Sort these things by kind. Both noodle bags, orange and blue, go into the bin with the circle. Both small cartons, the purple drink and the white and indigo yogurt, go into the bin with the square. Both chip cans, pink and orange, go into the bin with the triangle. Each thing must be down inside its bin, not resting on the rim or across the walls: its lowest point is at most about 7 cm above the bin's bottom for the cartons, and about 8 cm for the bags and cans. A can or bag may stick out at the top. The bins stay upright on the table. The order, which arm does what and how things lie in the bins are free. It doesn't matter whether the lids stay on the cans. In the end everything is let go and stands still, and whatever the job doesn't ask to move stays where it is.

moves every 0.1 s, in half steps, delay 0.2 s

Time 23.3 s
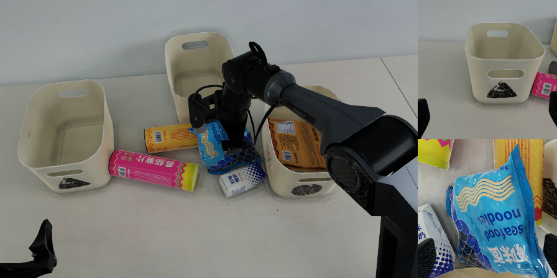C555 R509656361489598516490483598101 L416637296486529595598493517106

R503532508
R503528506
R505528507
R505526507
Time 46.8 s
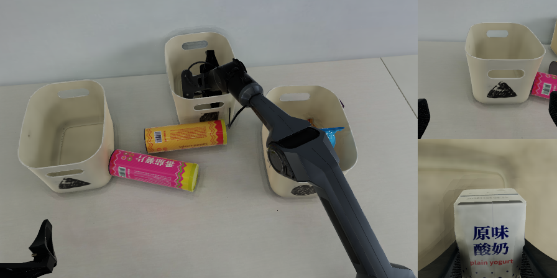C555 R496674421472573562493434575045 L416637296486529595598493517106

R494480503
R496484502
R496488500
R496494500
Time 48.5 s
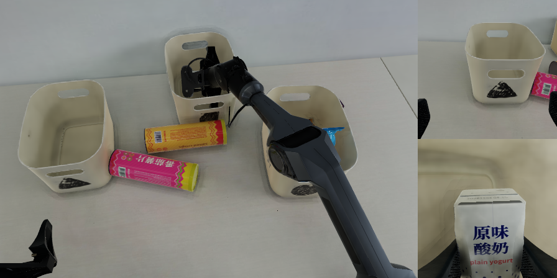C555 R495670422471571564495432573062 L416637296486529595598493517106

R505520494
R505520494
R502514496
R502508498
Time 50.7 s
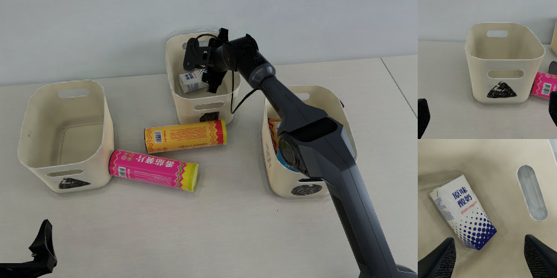C555 R499653420469571563524441577064 L416637296486529595598493517106

R531456489483524524500
R533458489484526522500
R539462488484528522500
R541466488484530522500
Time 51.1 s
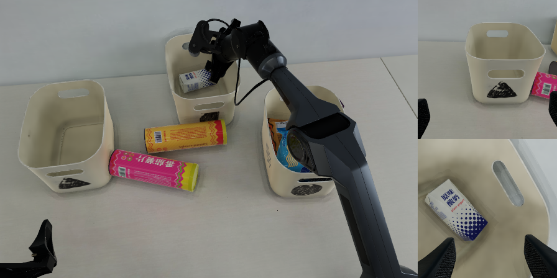C555 R505644419469572563544452576064 L416637296486529595598493517106

R547468489481532524500
R553470489481534526500
R557476490481536524500
R557480490482536522500
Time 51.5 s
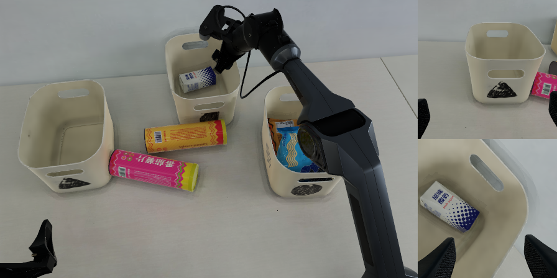C555 R512639418471572562560463571064 L416637296486529595598493517106

R555484489482534522500
R556488487482534520500
R560492488482536520500
R562494486482538522500
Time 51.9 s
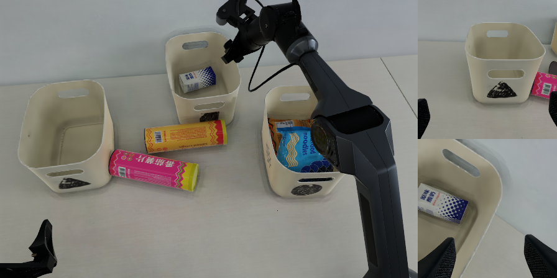C555 R521636417475574562577477559064 L416637296486529595598493517106

R568498487482540520500
R570500487482540520500
R572504485480542520500
R572508483480542520500
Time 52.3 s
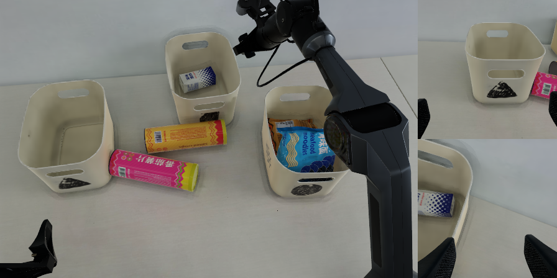C555 R531635416479577561591492541064 L416637296486529595598493517106

R572510481480542520500
R572512481482542518500
R572512479482542518500
R571514477482544518500
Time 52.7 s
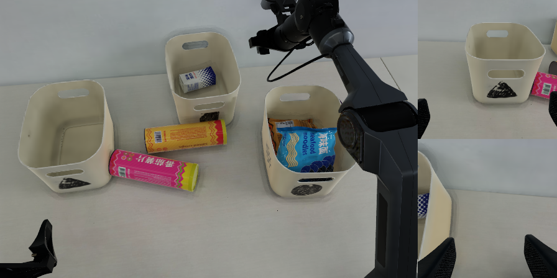C555 R543636413484580557598506518064 L416637296486529595598493517106

R573514477482544516500
R573516475482544516500
R573518473482544516500
R571520473482542516500
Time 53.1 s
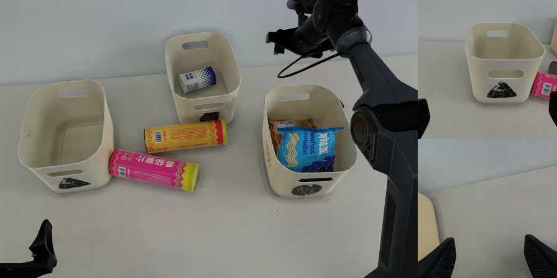C555 R555639410490584553598519488064 L416637296486529595598493517106

R569520471482542514500
R569522471482542514500
R565524468482542516500
R563526468482542516500
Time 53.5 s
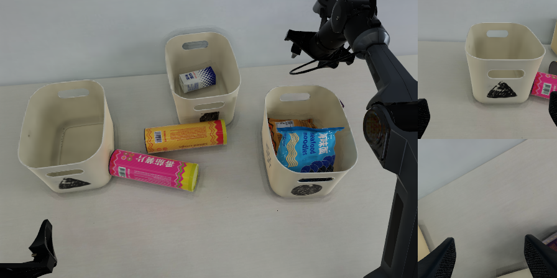C555 R565641407494587548591525466064 L416637296486529595598493517106

R559526470482540516500
R553526469482538516500
R549530469484536517500
R547536469482536516500
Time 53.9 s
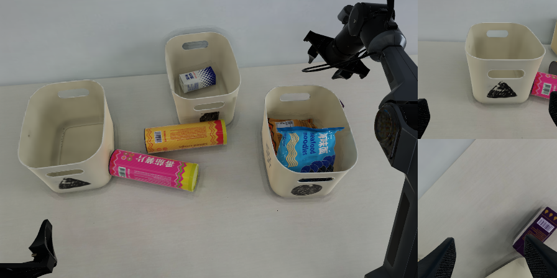C555 R577645403498591542576529442064 L416637296486529595598493517106

R541540468482536518500
R539542470482536520500
R531550469482534520500
R525552470482532520500
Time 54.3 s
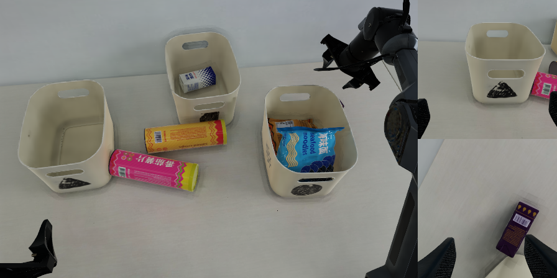C555 R584650399498593537559531426064 L416637296486529595598493517106

R514544477484522515500
R508540483487518513500
R504538482487516511500
R504538482487516511500
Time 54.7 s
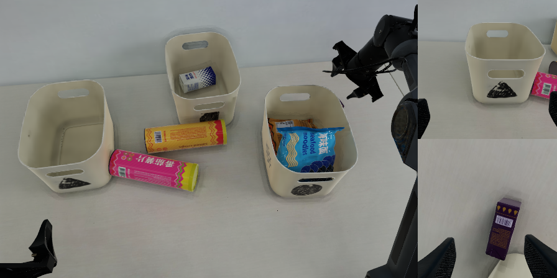C555 R587654396496594533547531417064 L416637296486529595598493517106

R504534484489512509500
R501532486489510509500
R499532488489510509500
R499532488489512509500
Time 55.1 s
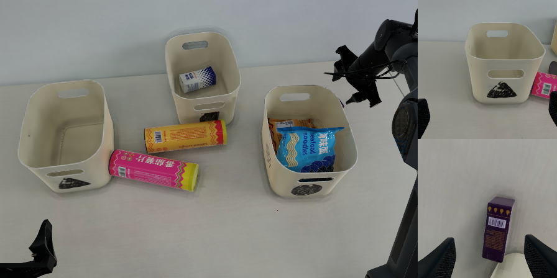C555 R588657395494595530539530413064 L416637296486529595598493517106

R497532488489512509500
R497526488491508507500
R497522490493504505500
R499518492494500503500
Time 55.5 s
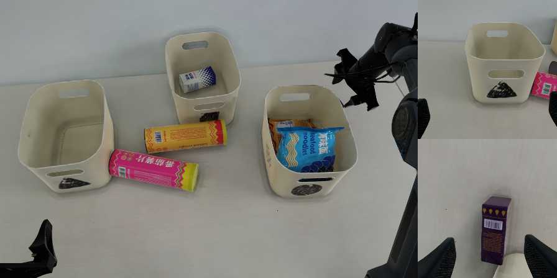C555 R588660394493596528533529410064 L416637296486529595598493517106

R499514494
R501514494
R500514496
R498512496
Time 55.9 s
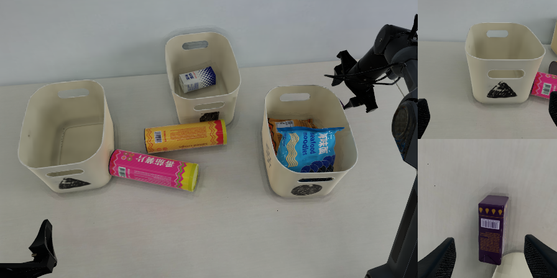C555 R588660394493596528532529410064 L416637296486529595598493517106

R498506496
hold
hold
hold
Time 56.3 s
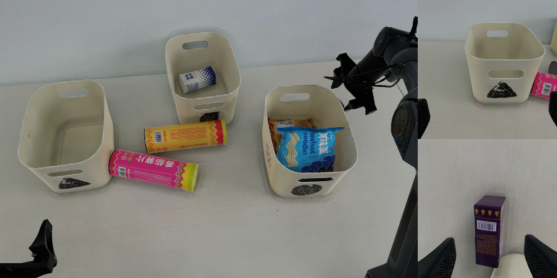C555 R588662393492596526532527409064 L416637296486529595598493517106

hold
hold
R499520508502506500505
R501540514502510500505
R501538512502510500500
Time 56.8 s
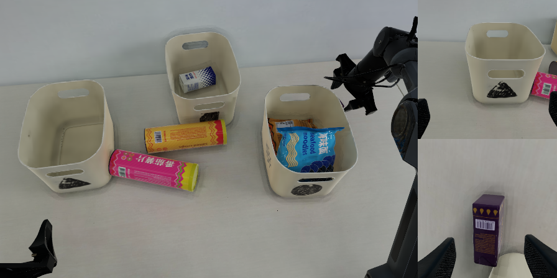C555 R588662393492596525532527409066 L416637296486529595598493517106

R497546512500508500500
R493546509
R493544511500504500500
R493536509
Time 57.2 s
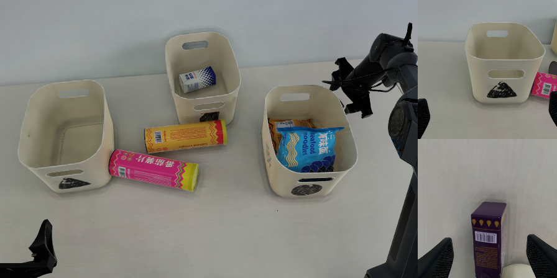C555 R588669395492596526528527408068 L416637296486529595598493517106

R493530507
R491524507
R491522509
R493522509
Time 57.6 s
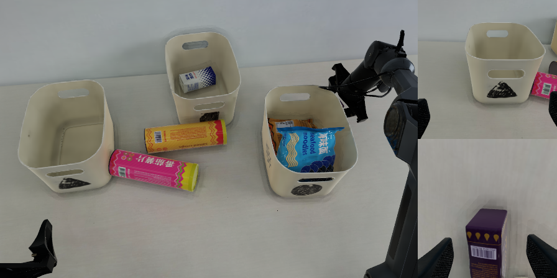C555 R588673396493596526527527408068 L416637296486529595598493517106

R493522509
R493520509
R493514511
R493508511504502498460
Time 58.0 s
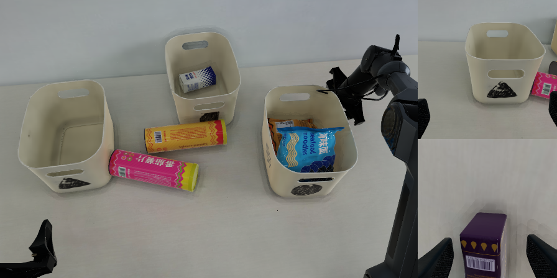C555 R588677396493597525527526407068 L416637296486529595598493517106

R493502509504502498460
R493500507504502498460
R493502505502502500463
R493502505502502500464
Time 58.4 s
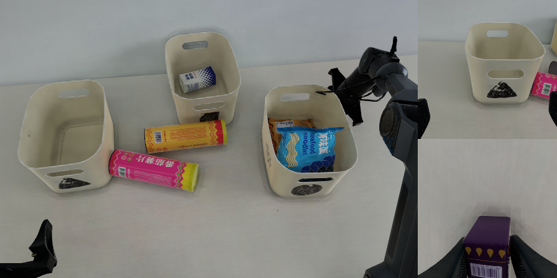C555 R588678397493596526527527408036 L416637296486529595598493517106

R498502504502502498465
R500502504502502498465
R498502504
hold
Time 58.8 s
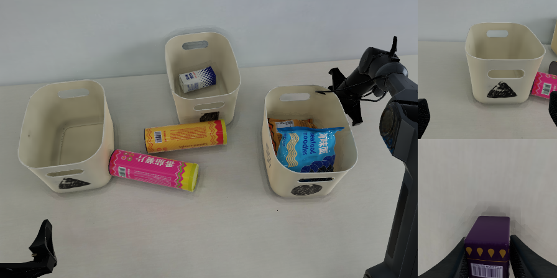C555 R588678397493596526526527407035 L416637296486529595598493517106

R498504498
R498504496
R500504496
R500504496
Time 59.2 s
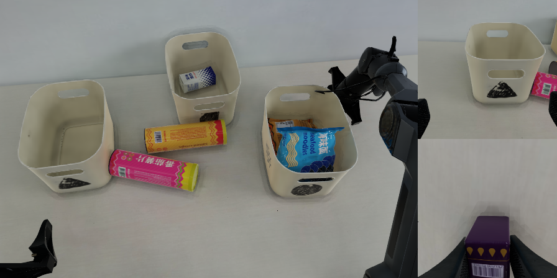C555 R588677398493596528525528408034 L416637296486529595598493517106

R498504496
R498504498
R504474517506500501490
R508444537512500501490
R507410549520500502490
R503378553526500503490
R490358543528498501490
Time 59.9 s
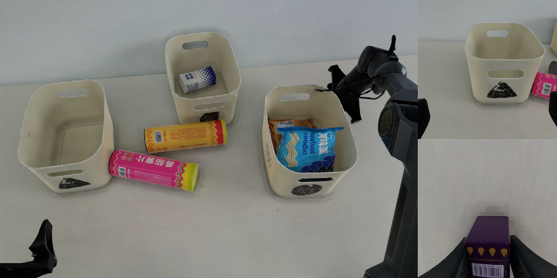C555 R588675401494595530526531409034 L416637296486529595598493517106

R478344534530496501490
R457338526530494501490
R438340518528490501490
R409354509526486499490
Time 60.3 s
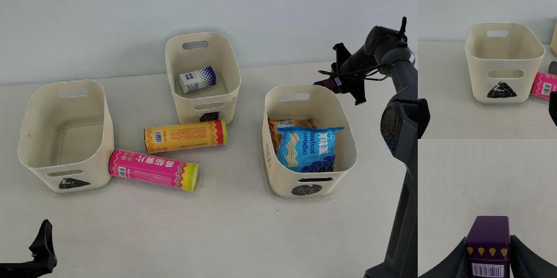C555 R584655407494590543529543414034 L416637296486529595598493517106

R391364503524482496490
R395390502520482496490
R407414501517484496490
R419428502515486495490
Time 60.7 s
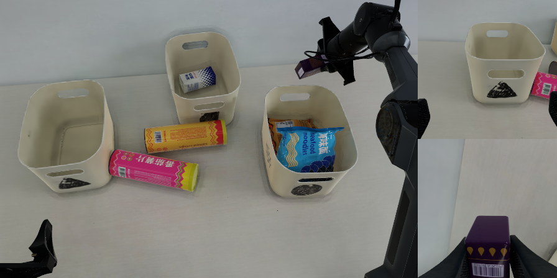C555 R568641408490586550537550422034 L416637296486529595598493517106

R449436503512492497490
R447436503514492497490
R439434506516492498490
R427434507518490498490
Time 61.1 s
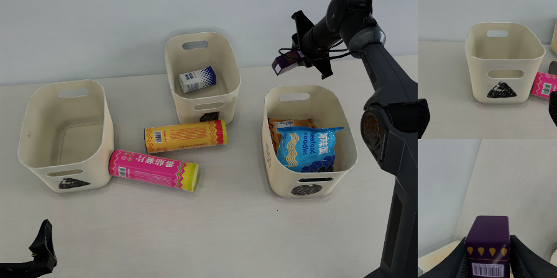C555 R554638408488585552545551426034 L416637296486529595598493517106

R439436508518490500490
R437442512518490502490
R432444515518490502490
R426446517520490500490
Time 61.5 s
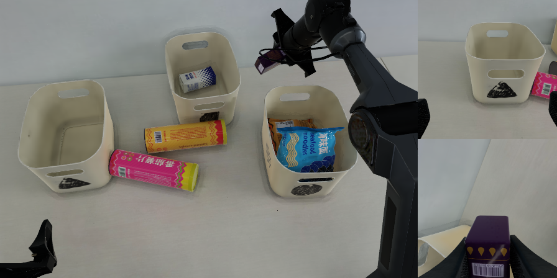C555 R543636407486584553550552431033 L416637296486529595598493517106

R446456515516494500490
R442464514516494502490
R434466516516492502490
R432466517518492502490
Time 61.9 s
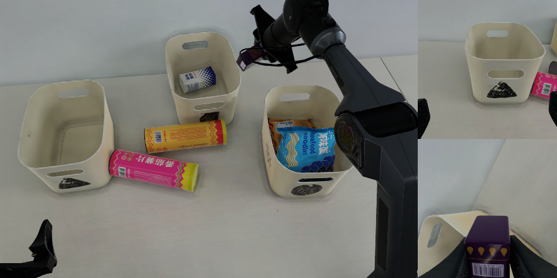C555 R531634408483581556554555437033 L416637296486529595598493517106

R426470517518490502490
R422472516518490502490
R418476516520490502490
R446472513516494502490
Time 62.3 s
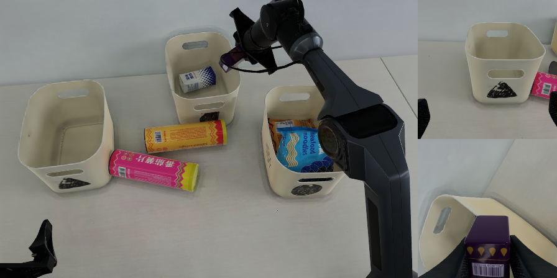C555 R518636410481579559558557442033 L416637296486529595598493517106

R450478513516494502490
R444484515516492500490
R436490520518490500490
R454484516516494500490
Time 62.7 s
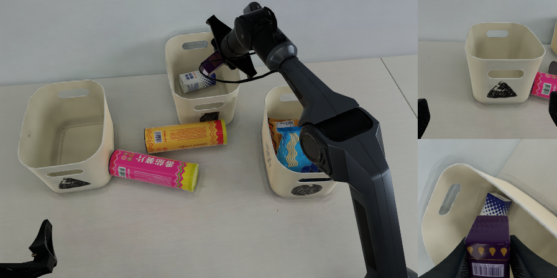C555 R506640410478576561563558449033 L416637296486529595598493517106

R456494514514492499490
R456504516514492497490
R464504520514492497490
R470516519513492495490
